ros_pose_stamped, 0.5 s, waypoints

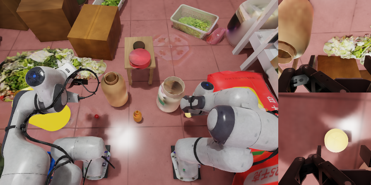R 300 -365 62, -7 -1 -100, -8 100 0, 72. L 347 358 389, 46 1 -89, 1 100 1, 88. Camera -83 -12 1107, 46 2 -89, 1 -100 -2
right_pose: {position: {x: 0.2999, y: -0.3648, z: 0.0618}, orientation: {x: 0.039, y: -0.999, z: 0.003, w: 0.036}}
right_gripper: {position: 0.0720}
left_pose: {position: {x: 0.3473, y: 0.3583, z: 0.3890}, orientation: {x: 0.006, y: 0.972, z: 0.004, w: 0.237}}
left_gripper: {position: 0.0884}

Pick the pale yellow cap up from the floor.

right_pose: {position: {x: 0.2945, y: -0.3684, z: 0.0176}, orientation: {x: 0.044, y: -0.998, z: 0.001, w: 0.040}}
right_gripper: {position: 0.0724}
